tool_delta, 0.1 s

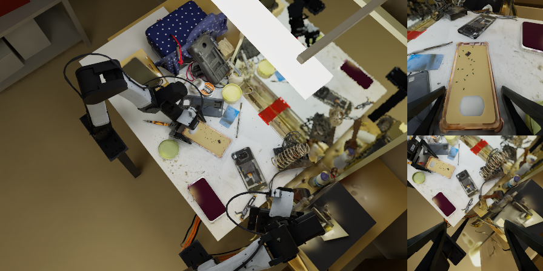R 200 1080 114, 4 87 49, 99 2 -11, 97. L -23 1321 439, 69 59 -43, -54 1 -84, 98. Camera 1338, 0 95 30, 100 0 0

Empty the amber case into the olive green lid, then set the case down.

R500500500500500500501 L499497504500499498501
